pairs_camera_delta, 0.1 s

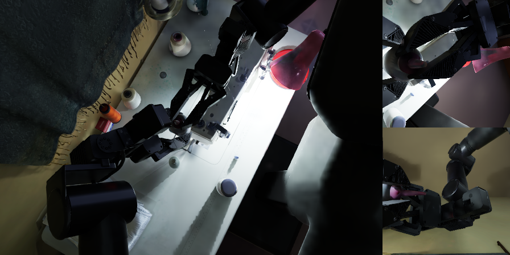R -26 -15 628, -55 79 -26, -83 -54 10, 23. L -24 -3 699, 59 -20 78, 46 88 -12, 47. Camera 1000, 0 -18 -98

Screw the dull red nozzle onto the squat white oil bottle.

R: position x=+4 y=+2 z=+2 rotation rx=-0.2 ry=+2.1 rz=+8.8 grip=-23 | L: position x=+1 y=+2 z=-1 rotation rx=-0.1 ry=-1.7 rz=-8.9 grip=-45
